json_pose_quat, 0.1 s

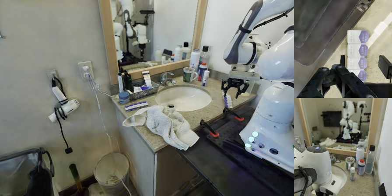R 256 -216 62, -1 2 -100, 81 59 0, 59. Camera -104 622 498, 72 -46 -51, -54 -84 0
{"arm": {"position": [0.256, -0.216, 0.062], "rotation": [0.010, -0.453, -0.892, -0.004], "gripper": 0.059}}

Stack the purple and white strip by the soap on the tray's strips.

{"arm": {"position": [0.257, -0.219, 0.034], "rotation": [0.004, -0.444, -0.896, 0.000], "gripper": 0.060}}
